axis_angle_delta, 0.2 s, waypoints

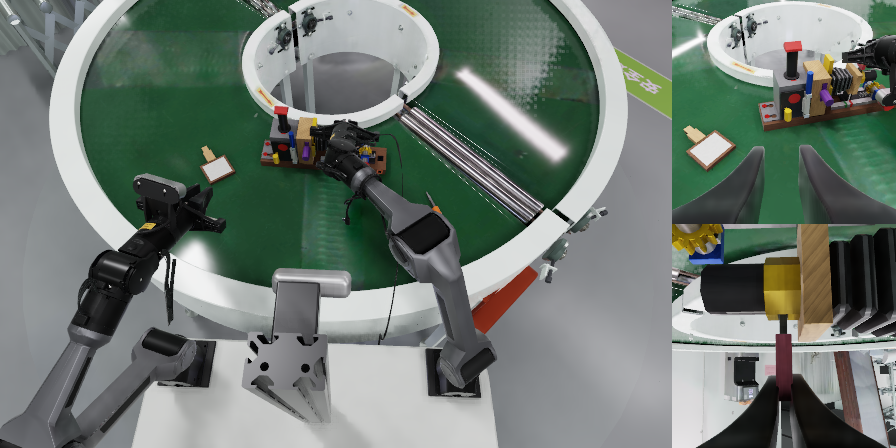R 546 -43 151, 87 -6 -50, 7 100 -1, 8. L 254 225 281, 89 -25 -38, -27 -96 1, 21. Camera -145 -39 921, 47 1 -88, 4 -100 1

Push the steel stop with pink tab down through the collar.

right position: 0.0 0.0 -0.8; rotation: 0.21 0.56 0.80 0.8; gripper: 0.6
left position: 0.0 0.0 0.0; rotation: 0.56 0.00 0.83 0.2; gripper: 2.2
